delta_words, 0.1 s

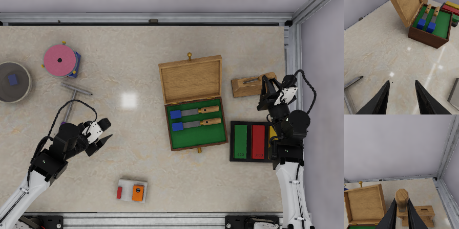R 302 989 156, -21 27 94, 96 26 14, 20. L -220 1109 -3, 60 70 37, 57 -5 -82, 49. Camera 1230, 1 100 5, 100 -1 0

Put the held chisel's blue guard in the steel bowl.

R left 7 down 9 near 3 tipnear 1 cw 1 tipright 5 close 20 L right 42 up 7 near 18 tipaway 4 cw 8 tipright 4 open 1
